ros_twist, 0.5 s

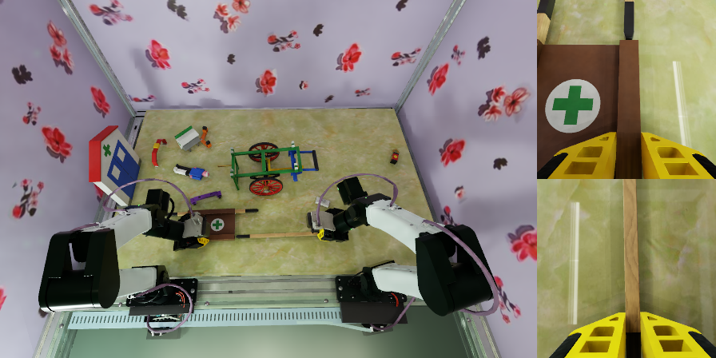R 169 -176 28, -1 50 -87, 100 3 1, 10. L 159 194 31, 3 -71 -71, -100 -3 0, 17. Camera -106 -5 847, 50 -1 -86, -1 -100 0

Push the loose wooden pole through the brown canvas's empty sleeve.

right_twist: {linear: {x: 0.000, y: 0.000, z: 0.000}, angular: {x: 0.00, y: 0.00, z: 0.00}}
right_gripper: {position: 0.000}
left_twist: {linear: {x: 0.000, y: -0.013, z: 0.005}, angular: {x: 0.00, y: 0.00, z: 0.00}}
left_gripper: {position: 0.000}
